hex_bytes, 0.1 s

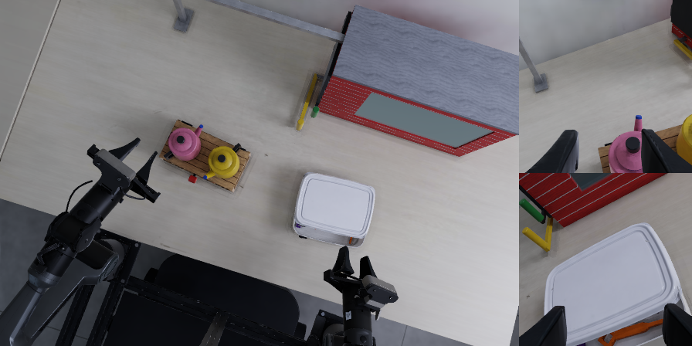R 209 1067 -57, 8 50 86, 81 48 -35, 59. L -240 963 166, 48 43 77, 79 16 -59, 40. Camera 1232, 0 99 12, 100 0 0

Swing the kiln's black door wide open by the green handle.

7B87E286479D7619916C68C687391C7967CC8079DB
